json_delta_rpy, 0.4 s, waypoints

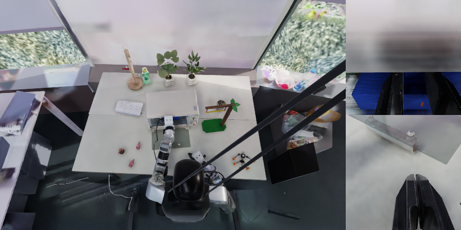R 236 -27 38, 64 64 -42, 70 -71 -1, 0. L 461 107 128, 98 11 -18, 11 -99 1, 18. Camera -84 47 1137, 47 3 -88, 5 -100 -1

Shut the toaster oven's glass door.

{"right": {"position": {"x": 0.0, "y": 0.1, "z": 0.0}}, "left": {"position": {"x": -156.2, "y": -15.0, "z": 26.9}, "rotation": {"roll": 0.7, "pitch": -3.7, "yaw": 0.0}, "grip": 0.00}}
